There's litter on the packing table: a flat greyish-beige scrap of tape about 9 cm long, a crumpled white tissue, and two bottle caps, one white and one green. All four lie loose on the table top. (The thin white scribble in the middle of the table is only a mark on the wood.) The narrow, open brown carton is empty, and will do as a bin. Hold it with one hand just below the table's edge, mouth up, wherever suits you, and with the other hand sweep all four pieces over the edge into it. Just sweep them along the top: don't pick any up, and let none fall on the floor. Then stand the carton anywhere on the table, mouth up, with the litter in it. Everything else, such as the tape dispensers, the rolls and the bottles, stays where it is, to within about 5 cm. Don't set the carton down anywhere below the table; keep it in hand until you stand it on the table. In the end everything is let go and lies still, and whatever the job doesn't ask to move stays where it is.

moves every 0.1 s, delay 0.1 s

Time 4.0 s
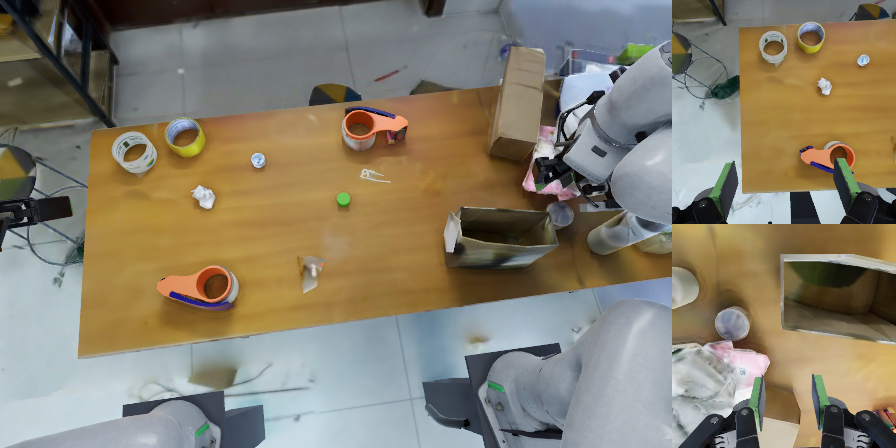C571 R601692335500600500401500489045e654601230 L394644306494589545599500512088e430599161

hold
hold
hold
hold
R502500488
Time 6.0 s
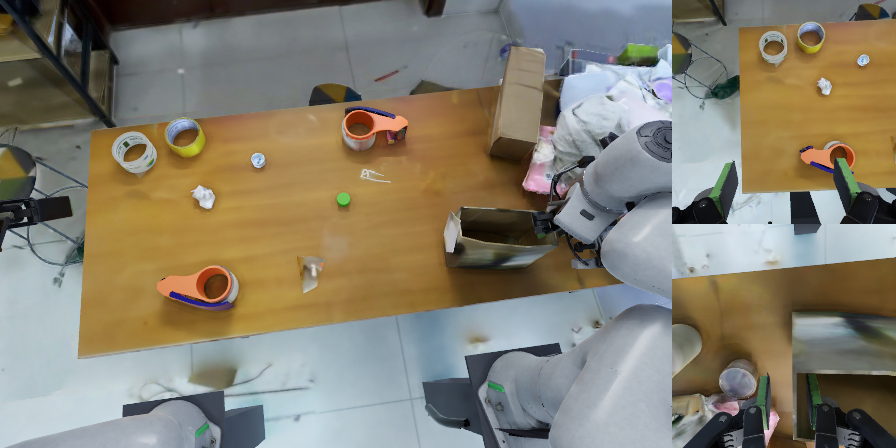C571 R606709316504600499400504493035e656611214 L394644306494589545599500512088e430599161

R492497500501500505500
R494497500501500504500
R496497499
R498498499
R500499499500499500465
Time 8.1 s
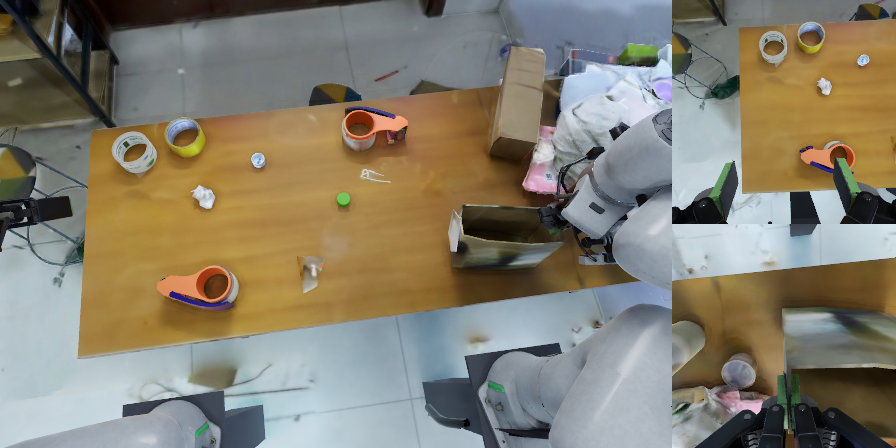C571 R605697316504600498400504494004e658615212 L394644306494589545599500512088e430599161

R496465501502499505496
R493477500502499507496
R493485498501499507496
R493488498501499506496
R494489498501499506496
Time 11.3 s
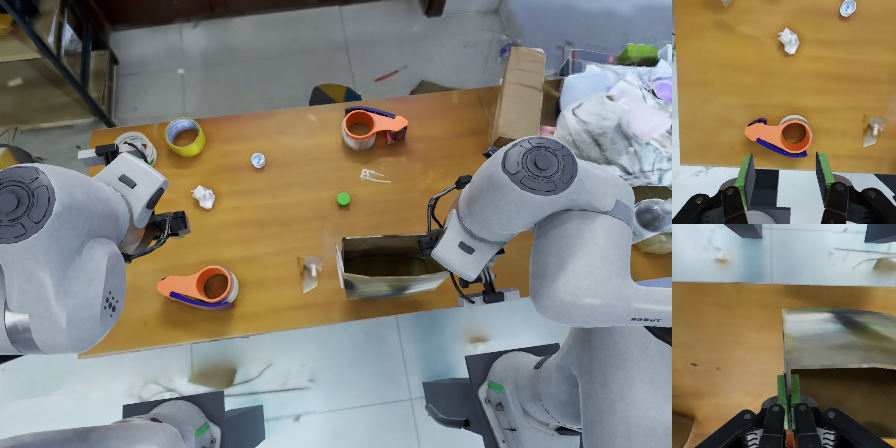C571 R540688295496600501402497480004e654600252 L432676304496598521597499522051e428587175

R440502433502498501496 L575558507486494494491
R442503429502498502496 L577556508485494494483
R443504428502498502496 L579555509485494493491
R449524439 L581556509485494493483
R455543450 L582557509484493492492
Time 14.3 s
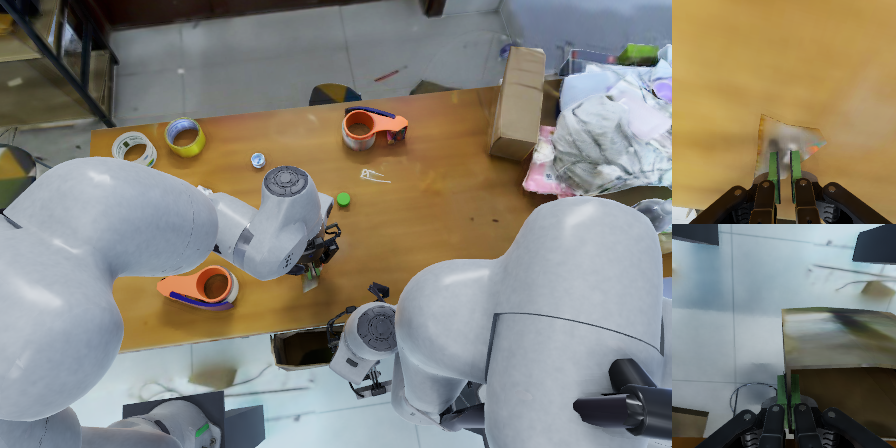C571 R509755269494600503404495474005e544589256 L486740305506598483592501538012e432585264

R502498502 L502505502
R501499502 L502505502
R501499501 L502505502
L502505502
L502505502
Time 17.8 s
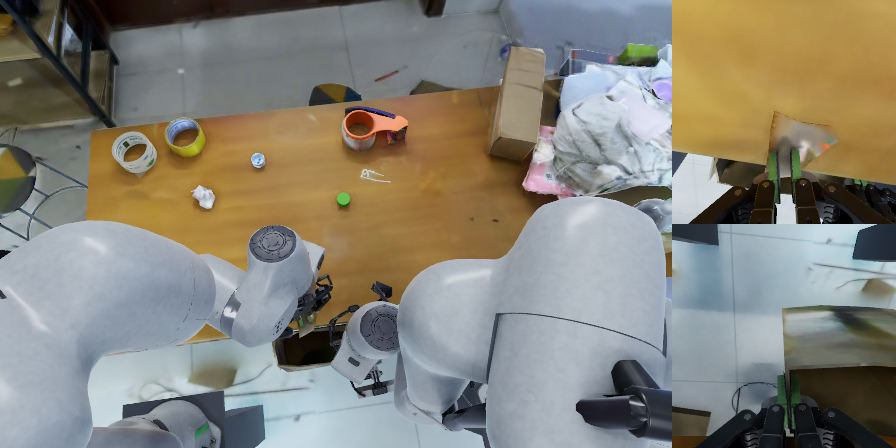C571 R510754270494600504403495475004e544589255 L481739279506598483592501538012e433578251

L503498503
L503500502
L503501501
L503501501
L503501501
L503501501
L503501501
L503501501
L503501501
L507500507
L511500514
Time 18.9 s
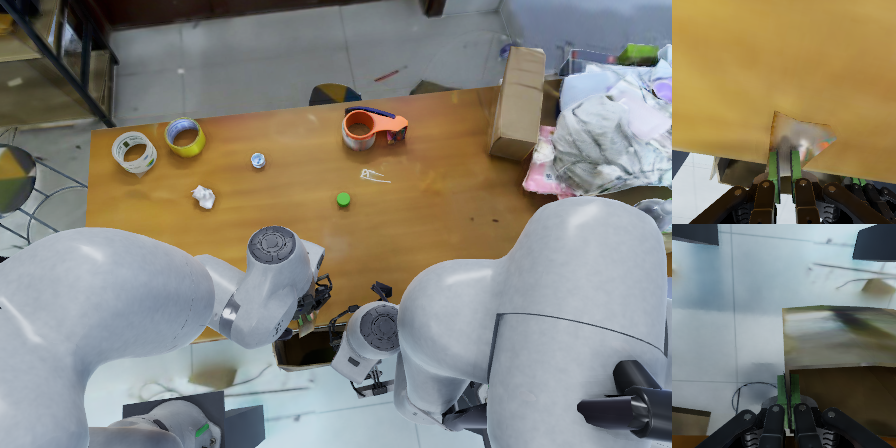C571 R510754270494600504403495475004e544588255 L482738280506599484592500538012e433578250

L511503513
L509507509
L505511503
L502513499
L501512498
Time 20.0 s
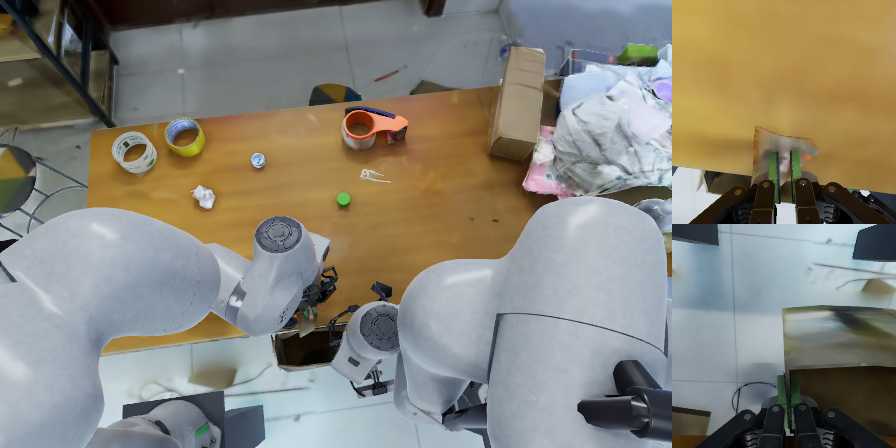C571 R510754270494600504403495475004e544588255 L485740284507598484593499537012e434579253

L498503471
L495503467
L491503465
L487503464
L485503464
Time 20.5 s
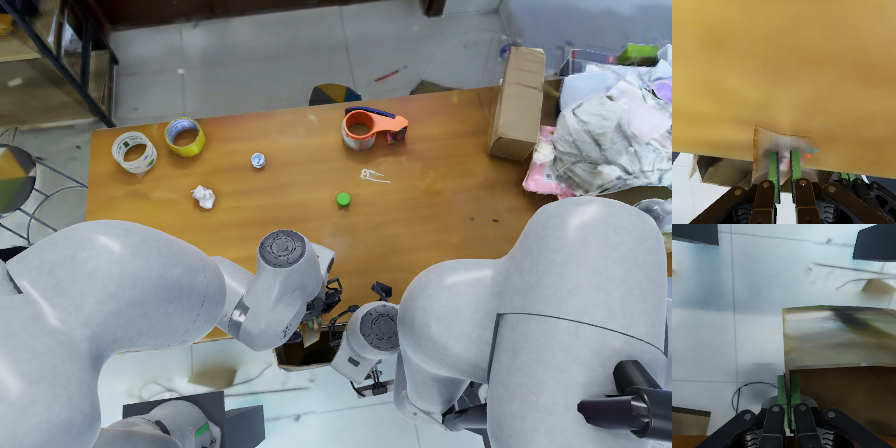C571 R510754270494600504403495475004e544588255 L487740277508598484593498537012e434579252

L484505464
L483506465
L483506473
L486504484
L490501494
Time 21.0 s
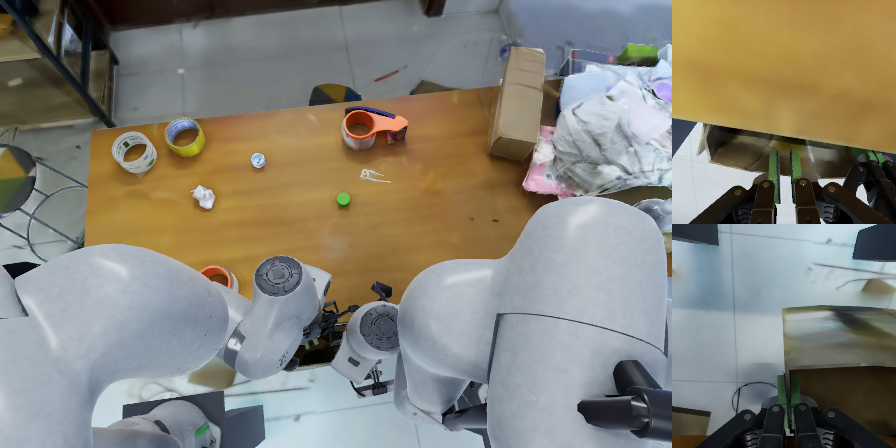C571 R510754270494600504403495475004e544588255 L484741267507598482593500537012e435578249

L493500498
L494499498
L494499498
L494499498
L495499499
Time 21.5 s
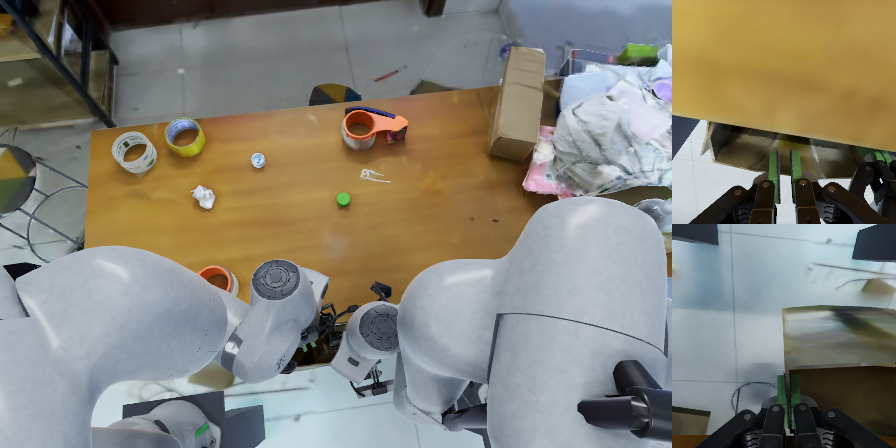C571 R510754270494600504403495475004e544588255 L483741266507598482593500538012e435578249

L496499500
L498498501
hold
hold
hold
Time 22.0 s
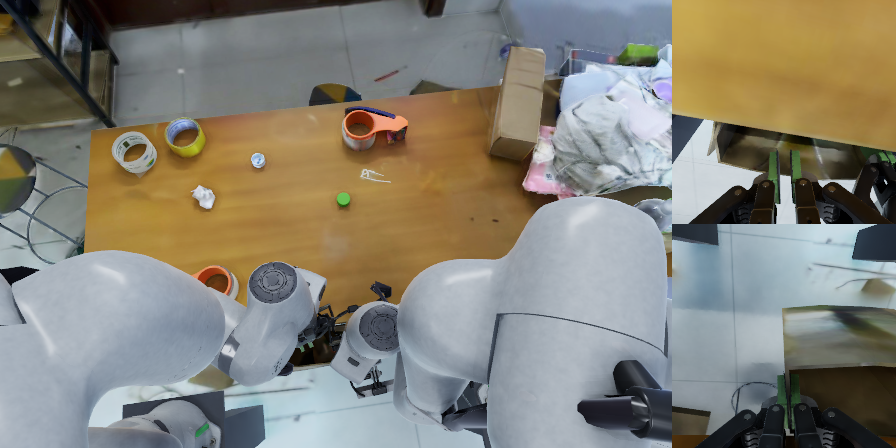C571 R510754270494600504403495475004e544588255 L482741266506598484593500538012e435578248

hold
hold
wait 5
L499490503
L497480507
L496468521501503500500
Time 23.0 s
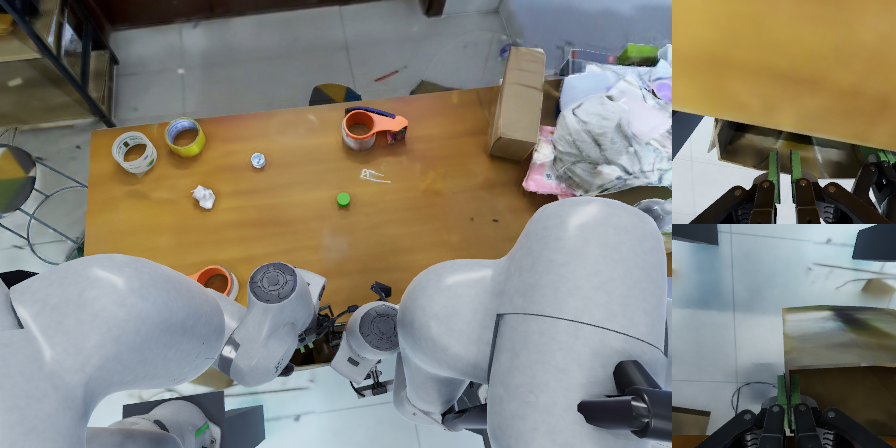C571 R510754270494600504403495475004e544588255 L482740265507598482591501540012e435577244

L495459536502507500500
L498459558503513500500
L504463573503517499500
L509469583502520499500
L512476588499521498500
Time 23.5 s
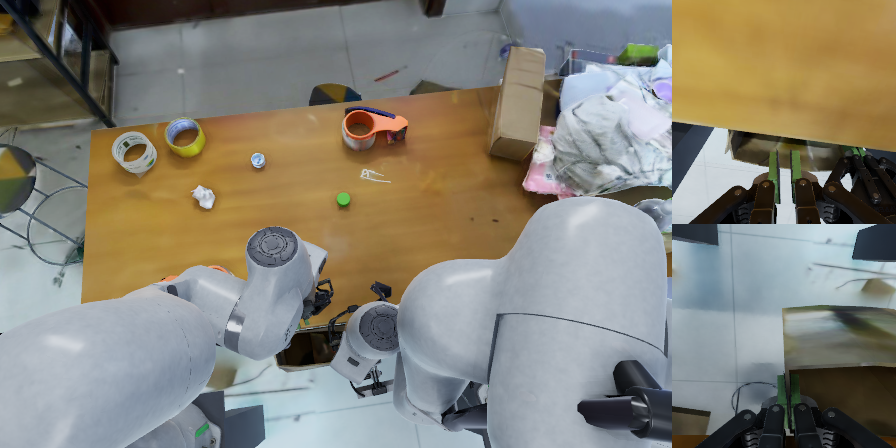C571 R510754270494600504403495475004e544588255 L481727282502599486596502528012e434574234

L517484589497521497504
L523491588495521496500
L529499587494521495505
L533505588494521496500
L535510588494522496500
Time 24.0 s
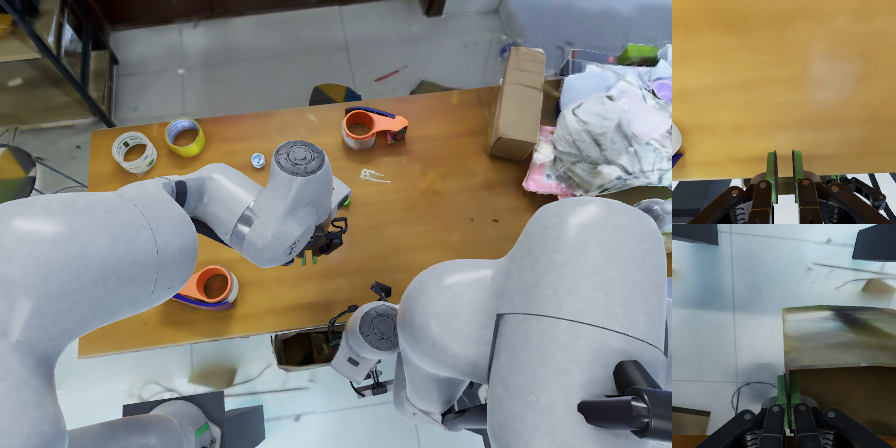C571 R510754270494600504403495475004e544588255 L487718313498599487600503503017e429579252

L535513589495522497500
L533515585496521498500
L529516582497520499500
L521517568497516500500
L514517555498513500500
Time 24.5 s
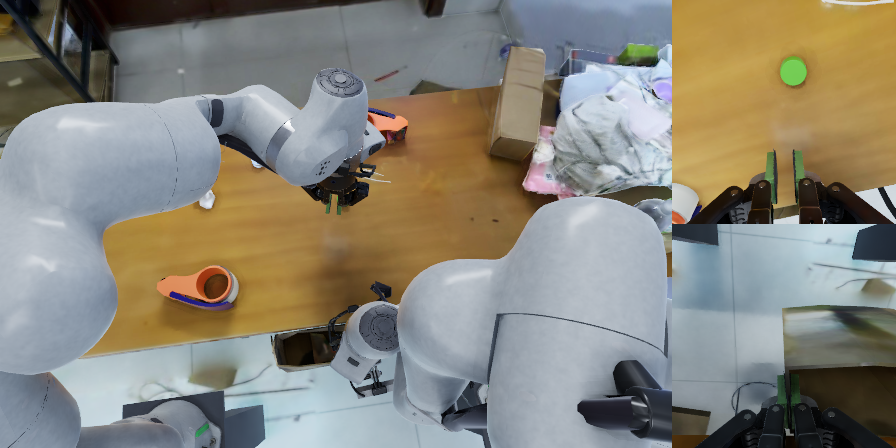C571 R510754270494600504403495475004e544588255 L500717338497599484598500480017e429591273

L505517538498509500500
L498517526499506501500
L493515519499504501500
L491514516500504502500
L491514514500504502500
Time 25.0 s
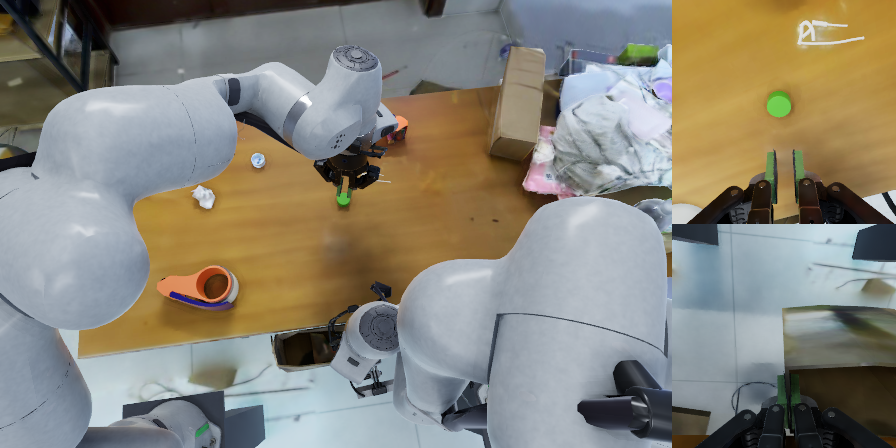C571 R510754270494600504403495475004e544588255 L504718344497598483597499475017e431598280

L492514514500504502500
L494513512
L497511509
L500506505
L501502502
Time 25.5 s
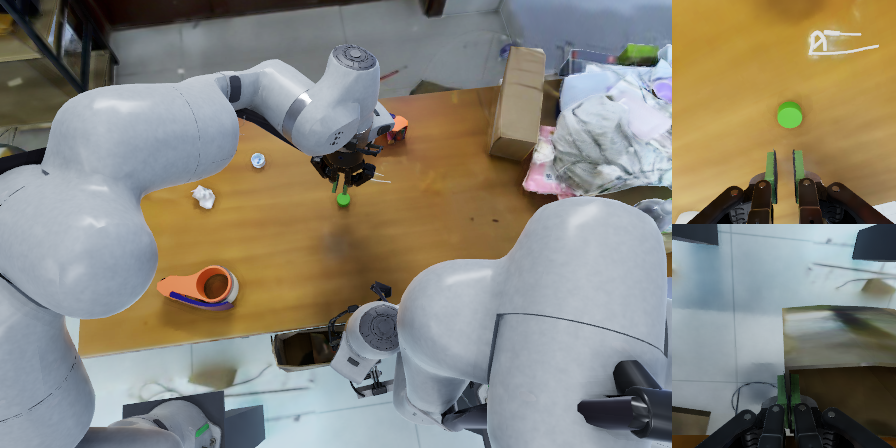C571 R510754270494600504403495475004e544588255 L502722348495598483596500472017e432600282

L501498499
L500496499
L499496498
L498496498
L497497498
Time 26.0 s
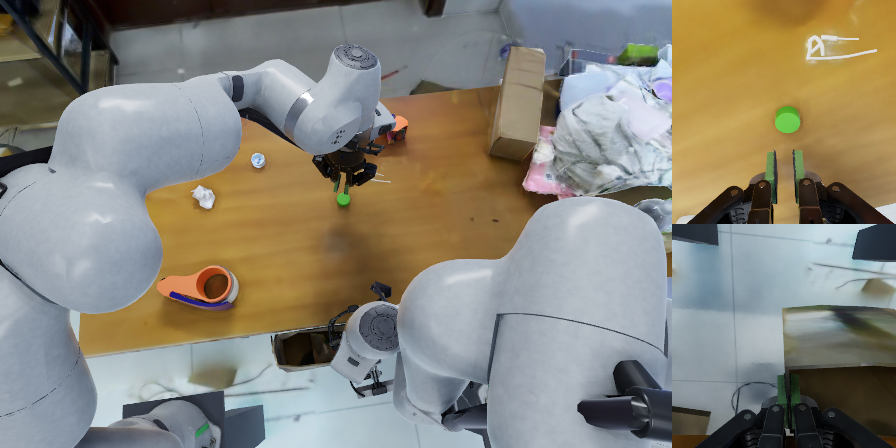C571 R510754270494600504403495475004e544588255 L503722348495598483596500472017e432602283

L497497498
L497497498
L497498498
L498499497
L498500497
L498501497
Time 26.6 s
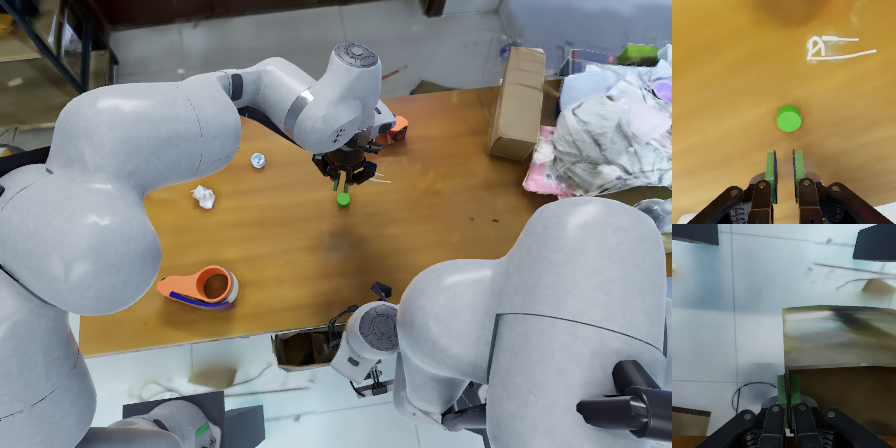C571 R510755270494600504403495475004e544588255 L502721348495598483596500472017e432601283

L499501497
L499501498
hold
hold
hold
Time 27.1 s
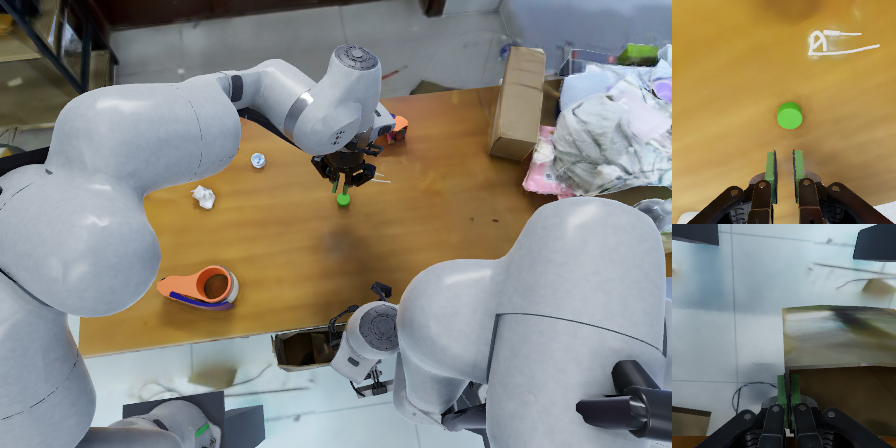C571 R510755270494600504403495475004e544589255 L502722347494598483596501472017e432601282

hold
L502500501
L502501501
L502501500
hold
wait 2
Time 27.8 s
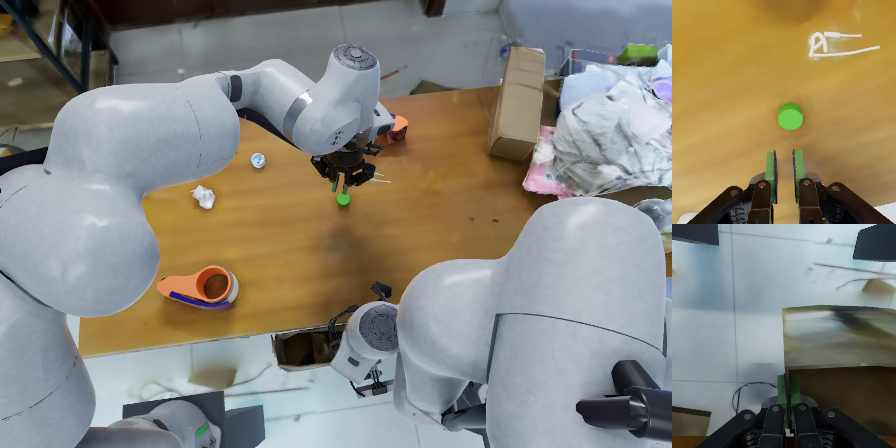C571 R510755270494600504403495475004e544589255 L502722348494598483596501472017e432601283

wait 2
L506503510
L510506521500501499500
L515519529
L519534536
L517547529
L514556522498503500500
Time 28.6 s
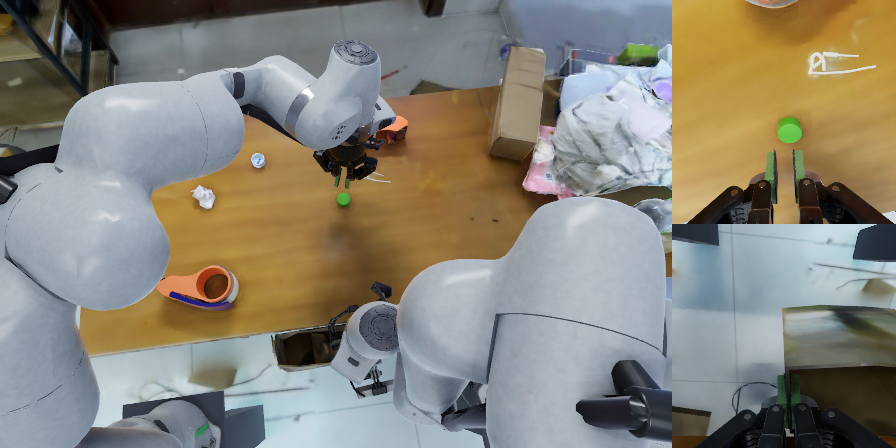C571 R510755270494600504403495475004e544589255 L504726353496599484596500473017e434605285

L510550515499504501500
L507539513500504501500
L505523510501504501500
L503511509501503501500
L500503501501503501500
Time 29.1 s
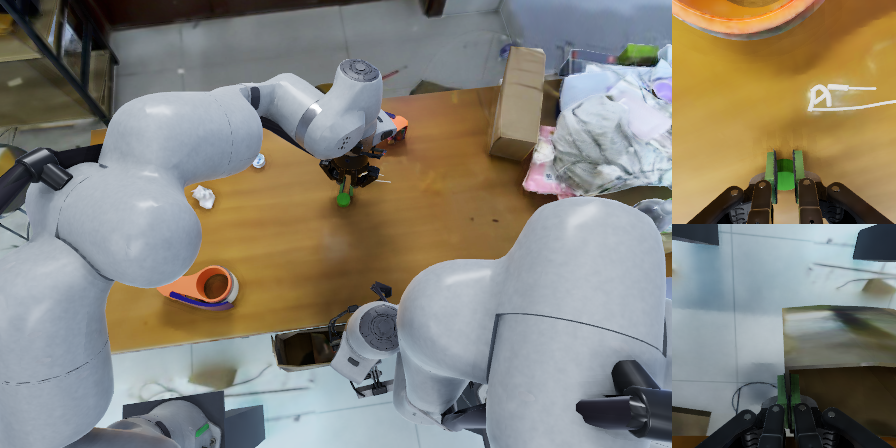C571 R510755270494600504403495475004e544589255 L506738354496598482596499473017e437614290

L497500494501503501500
L495499486501506501500
L493499478501509501500
L489498469501512501500
L486497464501515501500
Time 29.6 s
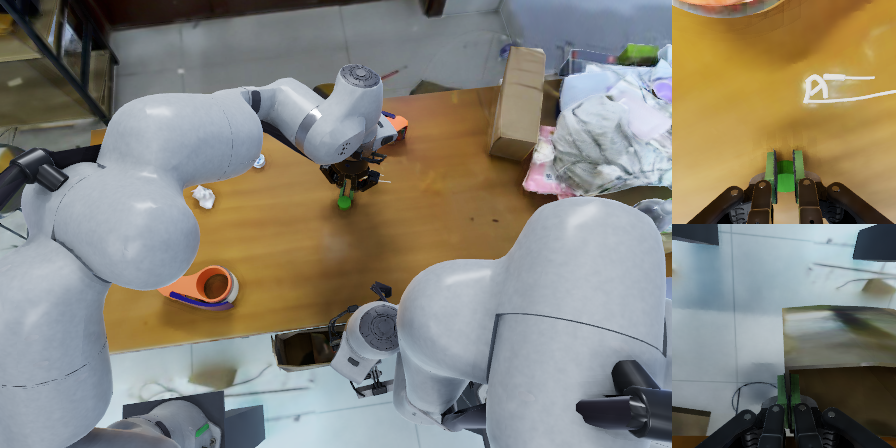C571 R510755270494600504403495475004e544589255 L506739350496598483595499469017e436611289

L481496458501515501500
L478496455501515501500
L474497452501512502500
L472497451501511502500
L471497451501508501500
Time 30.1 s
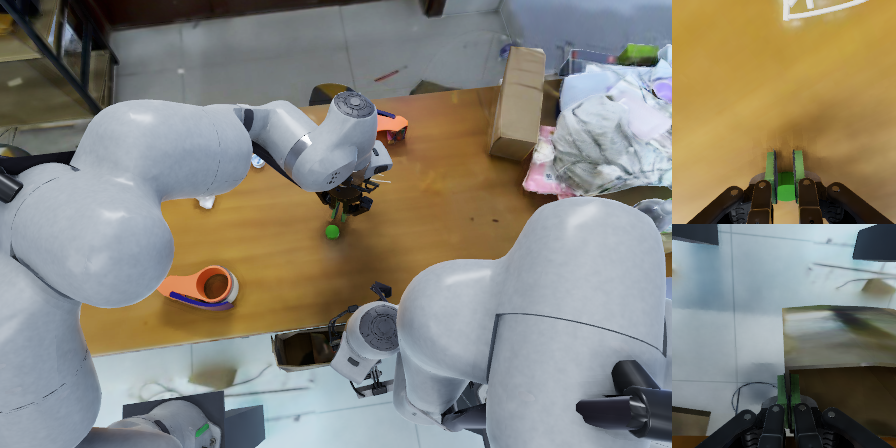C571 R510754270494600504403495475004e544589255 L499739334493598483591499458017e433602283

L472496452502506501500
L471496452502503501500
L472495452502500501500
L473494452501495501500
L476493451501490500500
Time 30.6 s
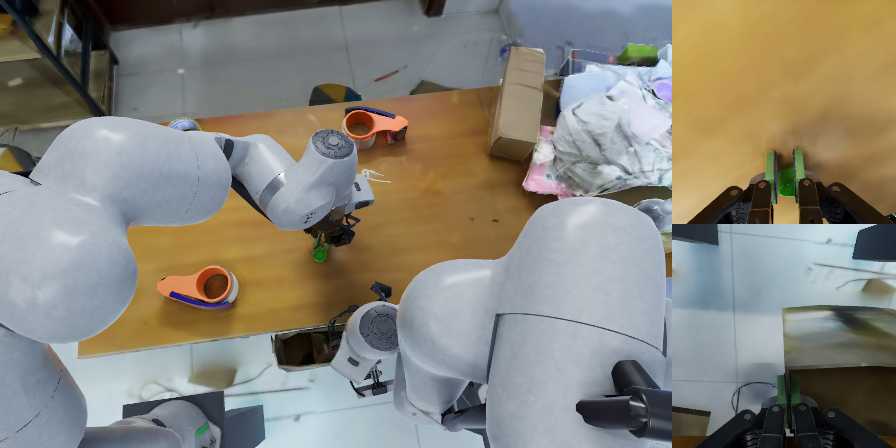C571 R510754270494600504403495475004e544589255 L489739318493598484590499456017e429592275

L478493450500485499500
L480493450500481499500
L481493450501476499500
L484493450501472499500
L487493451502469500500
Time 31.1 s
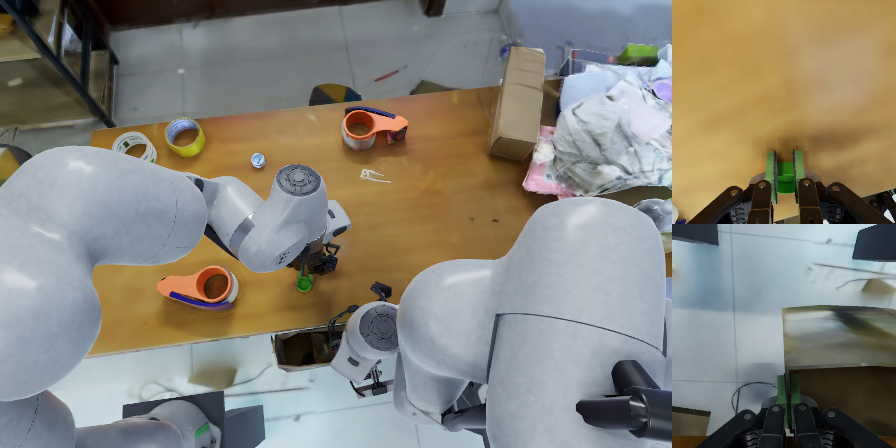C571 R510754270494600504403495475004e544589255 L482739300500598481598496481017e427584264

L490494452502467500500
L494494456502467501500
L498494459502468502500
L502494464502475502500
L506494467502481502500
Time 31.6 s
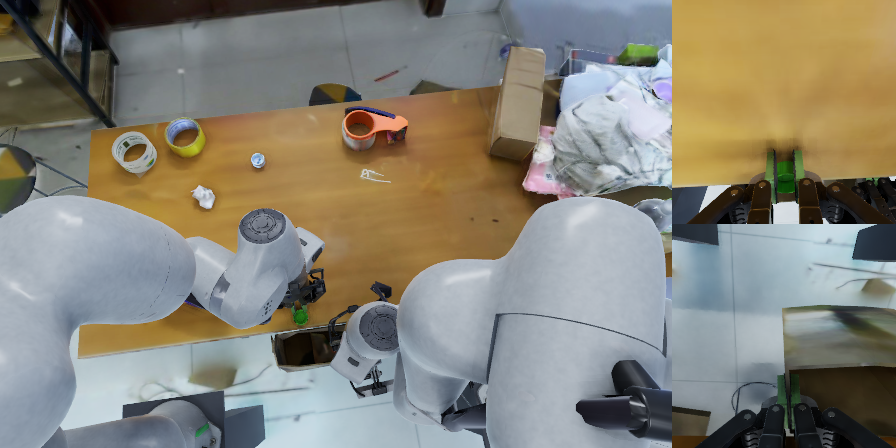C571 R510754270494600504403495475004e544589255 L479739282509598482597496524017e428579254

L510494470502489502500
L512495472502494501500
L511495482
L509495491
L506495499
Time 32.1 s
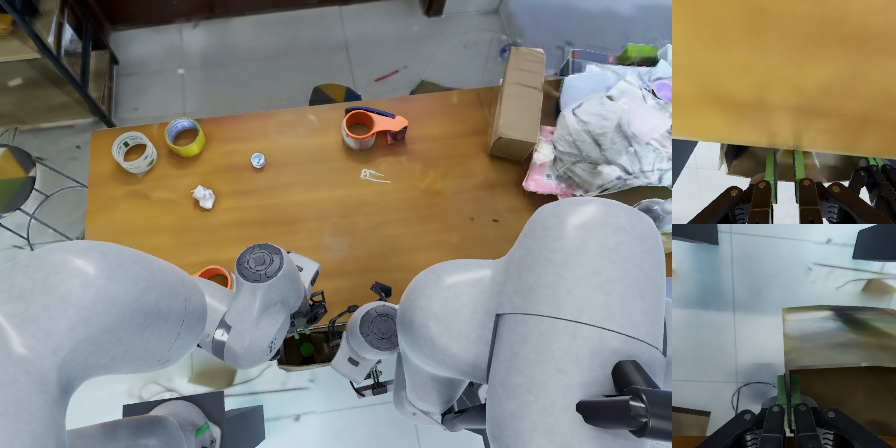C571 R510754270494600504403495475004e544589255 L480739272509598484594497533017e431577248

L506496502
L507496502
L508496501
L508496501
L506496502
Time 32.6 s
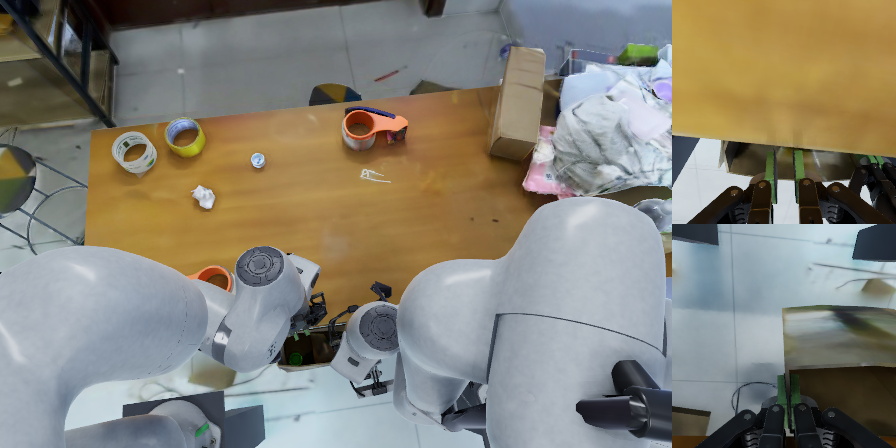C571 R510754270494600504403495475004e544589255 L480738272509598485594496533017e431576246

L505497502
L504498502
L503499501
hold
hold
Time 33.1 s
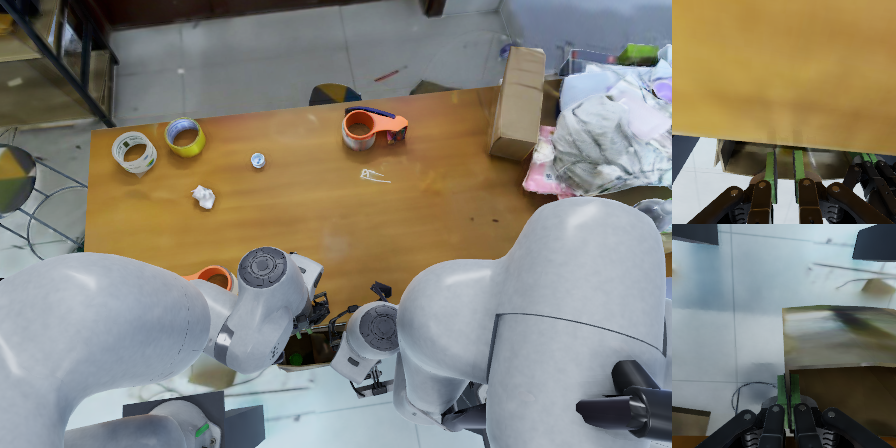C571 R510754270494600504403495475004e544589255 L482737273509599486594496533017e432576245

L501501498
L500501498
hold
hold
hold
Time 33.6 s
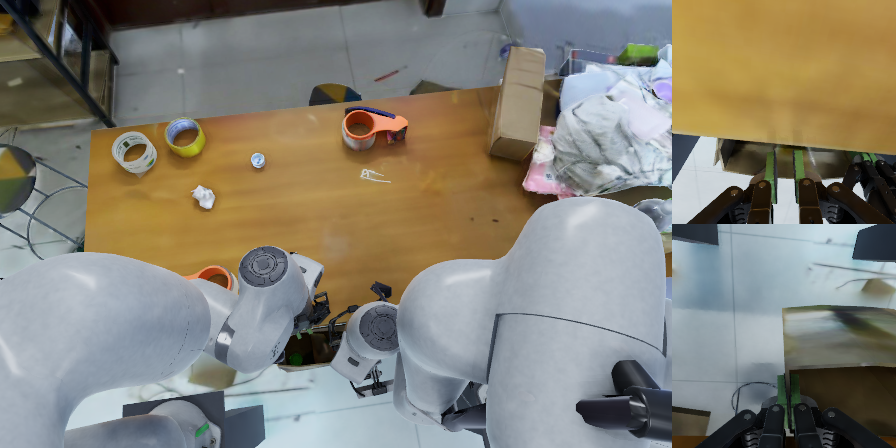C571 R510754270494600504403495475004e544589255 L482737273509598485594496533017e432576244

hold
L498491506
L496482512
L490472530
L481467548502504502500
L473466566503504503500
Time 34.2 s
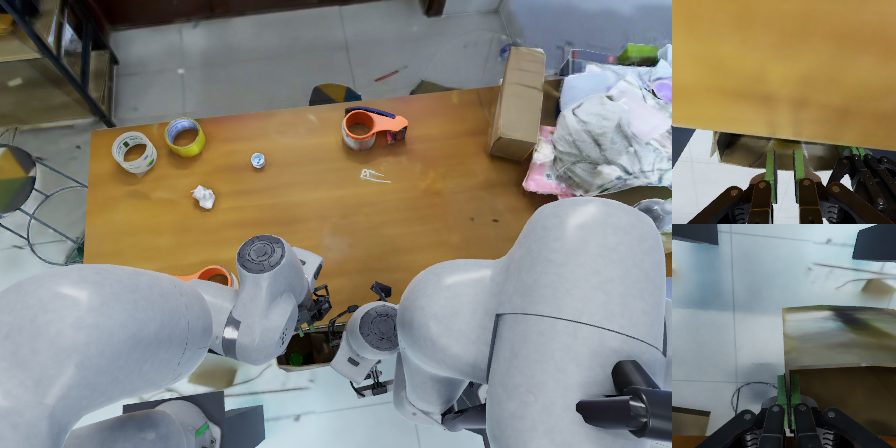C571 R510754270494600504403495475004e544589255 L482732277511598482594496535017e432575240

L471468576503504503500
L468475582502504502500
L468482584500503501500
L470490583
L475498582497501498500
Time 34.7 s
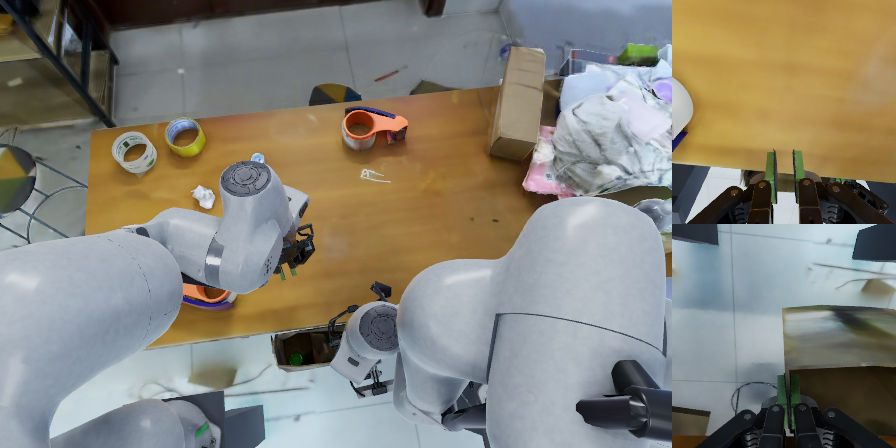C571 R510754270494600504403495475004e544589255 L471720307505599487595500531017e428575241

L477506582496501497500
L478510582496502497500
L478512583496502498500
L478513584497502498500
L477512585
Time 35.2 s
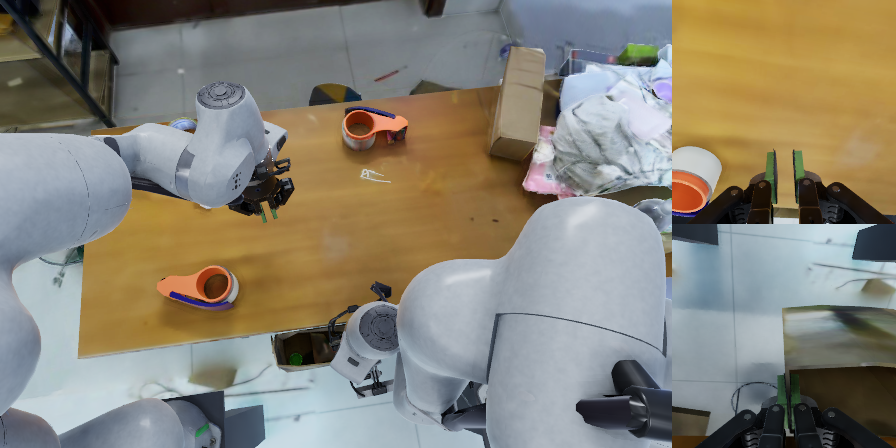C571 R510754270494600504403495475004e544589255 L462719337506599485595499530017e417582261

L476512586498502500500
L475512583
L475513579499503500500
L479514564499504500500
L482515550499504500500
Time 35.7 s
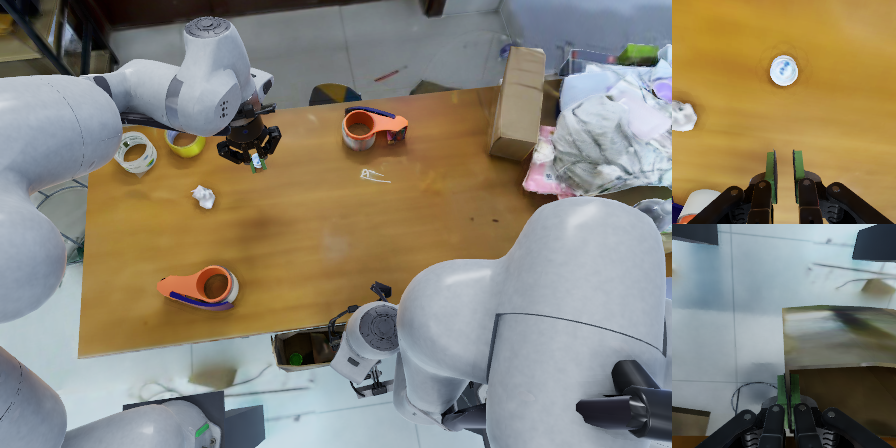C571 R510754269494600504403495475004e544589255 L455718364506599484595499531017e412594277

L487514532499504500500
L490513519500504501500
L491512511500504501500
L490511507500503501500
L489510506500503501500
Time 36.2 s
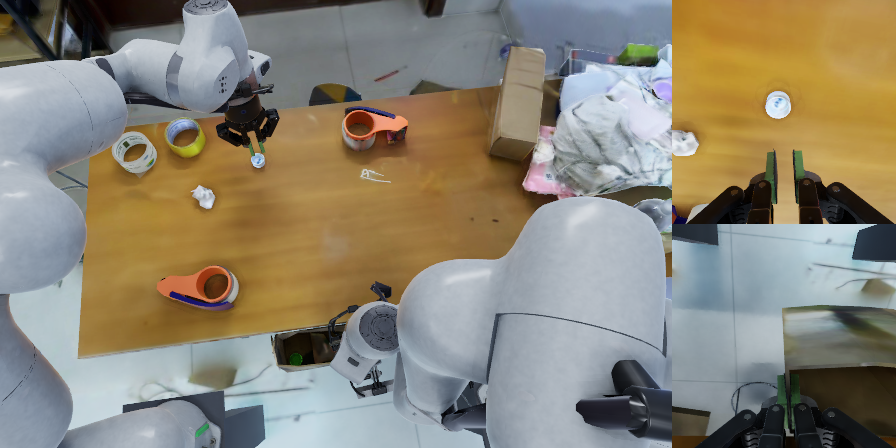C571 R510754269494600504403495475004e544589255 L455719371507598483595499531017e412600283

L489511506500503501500
L490510505
L494508504
L498505503
hold
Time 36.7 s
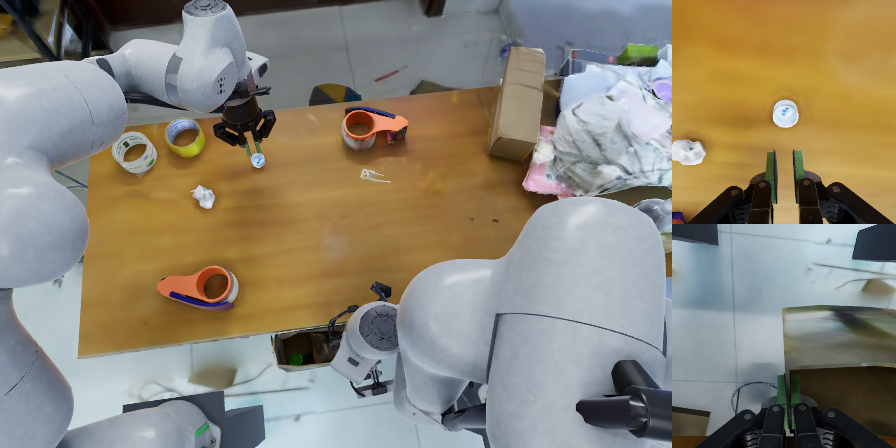C571 R510754269494600504403495475004e544589255 L452722372505598483596500528017e411601284

hold
L500497499
L500497498
L500497498
L500497497
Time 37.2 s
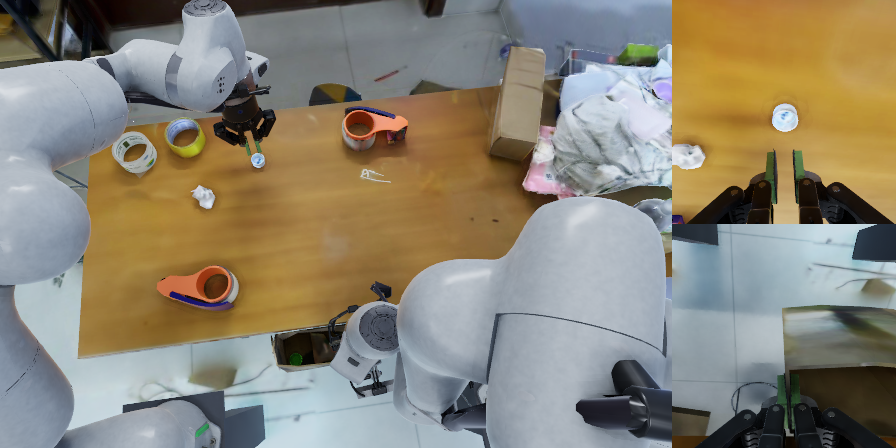C571 R510754269494600504403495475004e544589255 L452722373505598483596500528017e411602285

L500498498
L500498498
L499499498
L499499498
L496502509
L493505520
L491519530
L491534538
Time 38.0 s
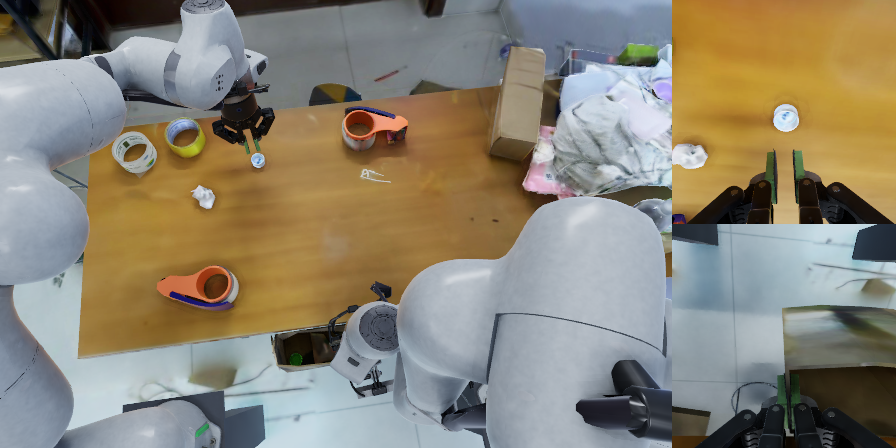C571 R510754269494600504403495475004e544589255 L450721375505598483596500528017e411604286

L496549531
L501559522
L505551514
L506539512
L505522512
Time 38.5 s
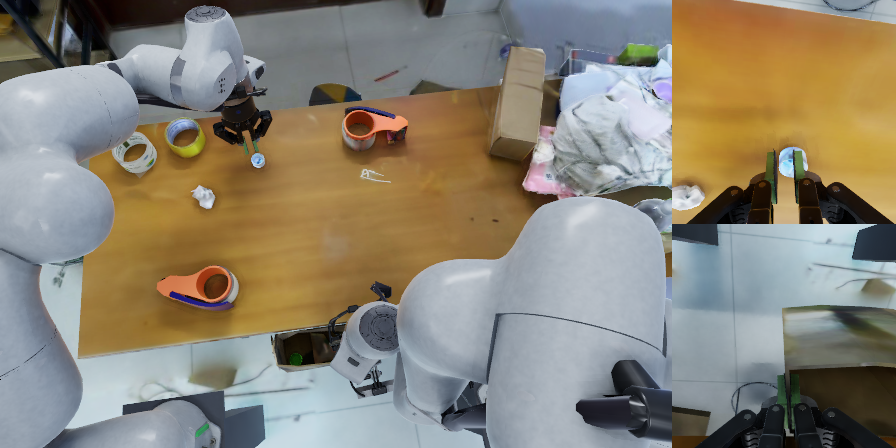C571 R510754269494600504403495475004e544589255 L449737380505598481596500528017e411613292

L503511511
L505504504
L507502496
L509502488
L510502480
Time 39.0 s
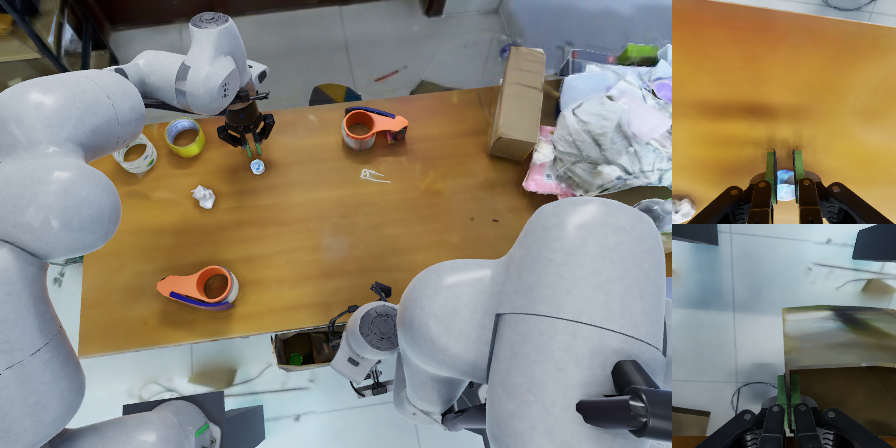C571 R510754269494600504403495475004e544589255 L450738380506598481596500528017e411615293

L511500471502501501500
L512499464
L514497456
L515497451
L515497446501497500500
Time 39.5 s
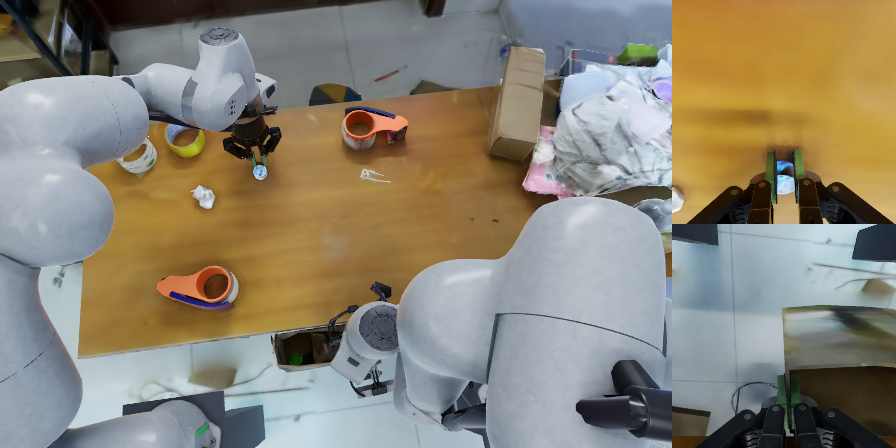C571 R510754269494600504403495475004e544589255 L454739370504598482597500524017e412609289

L515497443501496500500
L515497441501496500500
L515497441501496499500
L516497441501495499500
L516496442501495499500
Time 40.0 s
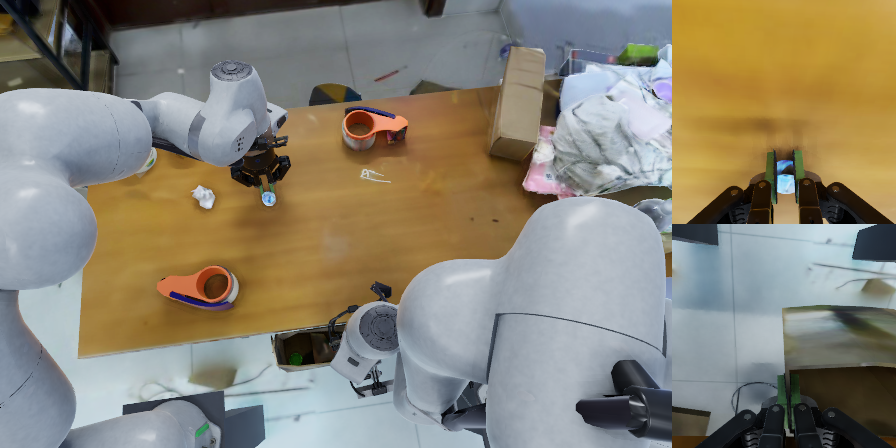C571 R510754269494600504403495475004e544589255 L459739351503598482597501522017e414599282

L515496443501495499500
L515496443501495499500
L515496444502494499500
L514496444502494499500
L514495445502494499500
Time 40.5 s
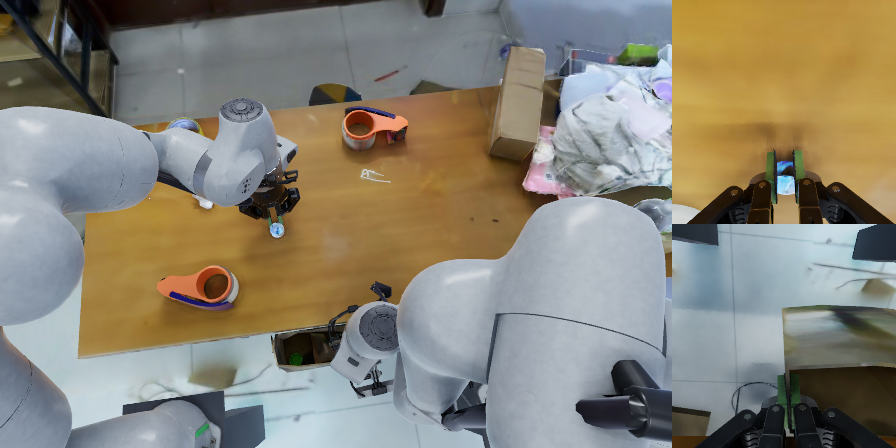C571 R510754269494600504403495475004e544589255 L465739331503598482597501522017e417591274

L514495445502494500500
L514495446502494500500
L514495447502494500500
L514495447502494499500
L514494448503494499500
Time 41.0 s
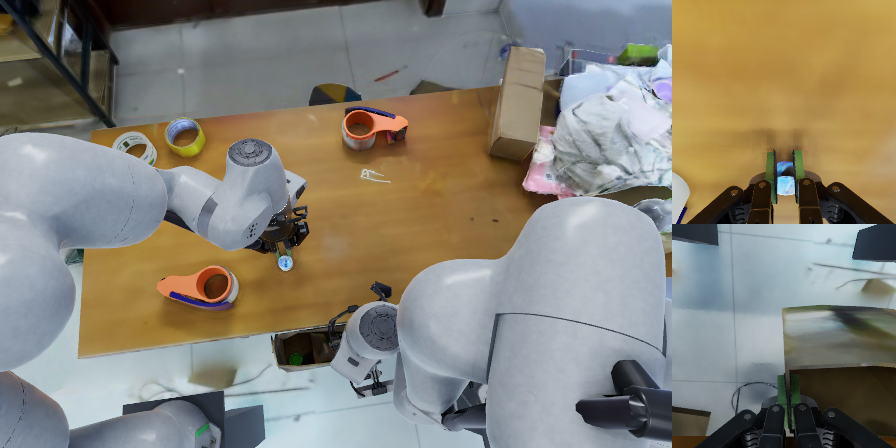C571 R510754269494600504403495475004e544589255 L470739311505598481597500523017e420585267

L514494448503494499500
L513494449504494499500
L512495451504493499500
L510495453504493499500
L508495457504492500500
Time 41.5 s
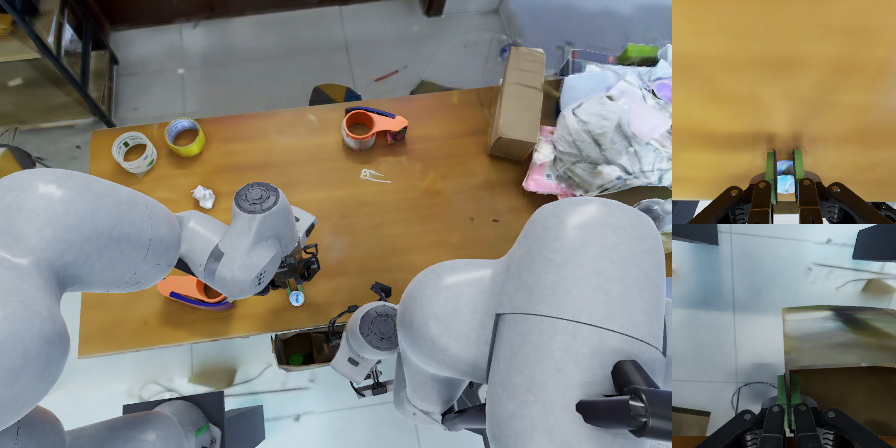C571 R510754269494600504403495475004e544589255 L477739292508598481597497525017e424581259

L506496462504492501500
L504496467504492502500
L504496470504492502500
L505497473504493502500
L505497475504494501500
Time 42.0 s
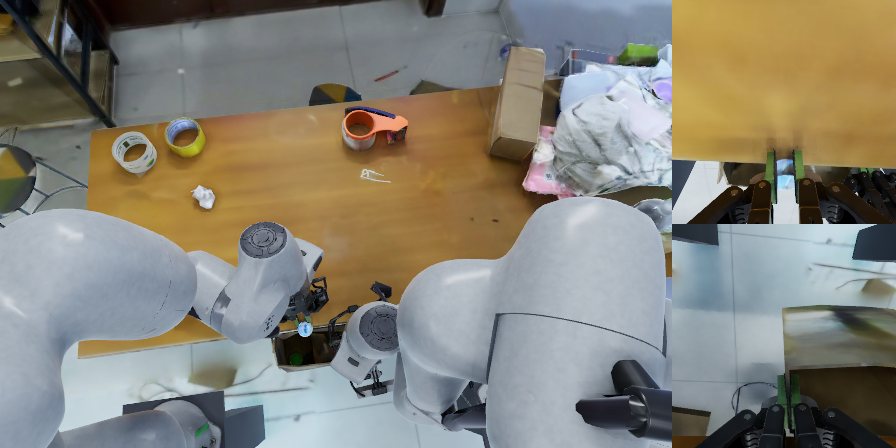C571 R510755269494600504403495475004e544589255 L481738276509598481596497528017e428578252

L501497485504495501500
L498497494504495501500
L495498502504495501500
L495498506504495501500
L496498506504495501500
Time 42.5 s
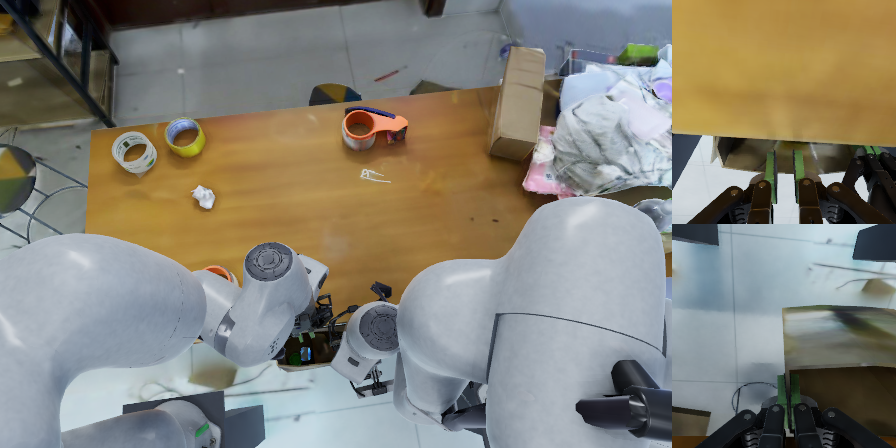C571 R510755269494600504403495475004e544589255 L483738271509598481596497529017e430577249

L496498506504495501500
L496498505503496501500
L497499503503497501500
hold
hold
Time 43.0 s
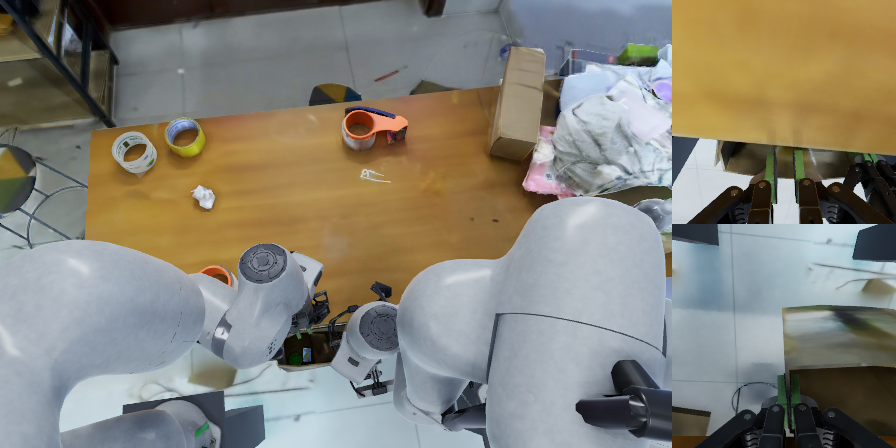C571 R510755269494600504403495475004e544589255 L481738273509598485594496533017e430576247

L502500498
L502500498
hold
hold
hold
